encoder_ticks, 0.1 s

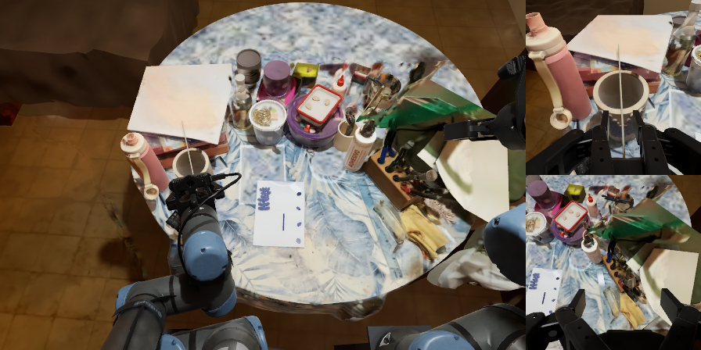R joints -72 -55 -111 -76 83 14, 381 -319 419, 48 2 -88, 2 -100 -1, 88. L joints -78 -75 -159 19 95 0, 407 246 184, 78 26 -58, 27 -96 -7, 30. Camera 32 58 940, 46 1 -89, -1 -100 -2
1228,1425,780,1187,2990,2211,88,1156,1197,238,2262,3134,2054,30

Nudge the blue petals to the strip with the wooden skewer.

1228,1425,780,1187,2990,2211,88,1155,1145,224,2328,3135,2053,24
